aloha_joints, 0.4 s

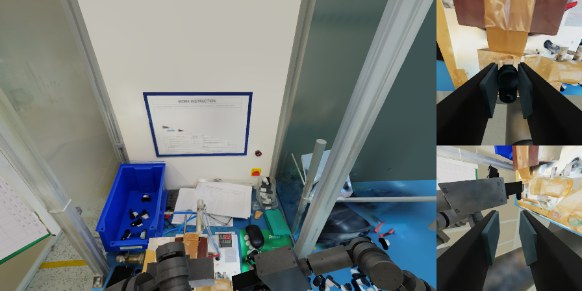R joints 118 -77 41 106 69 -61 -132, 279 -51 329, -6 90 -44, 7 -44 -90, 23. L joints -103 -110 165 -99 4 119 -80, 315 88 242, 20 1 -98, 9 -100 1, 20. Torso joints 268. Base. Camera 68 -1 887, 81 0 -58, 0 -100 0
[-1.798, -1.924, 2.888, -1.726, 0.071, 2.084, -1.389, 0.25, 2.055, -1.351, 0.716, 1.857, 1.209, -1.065, -2.297, 0.28, 0.268, 0.000, 0.000, 0.000]

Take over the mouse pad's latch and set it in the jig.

[-1.774, -1.931, 2.866, -1.715, 0.109, 2.070, -1.354, 0.00, 2.049, -1.362, 0.731, 1.855, 1.207, -1.084, -2.301, 0.29, 0.268, 0.000, 0.000, 0.000]
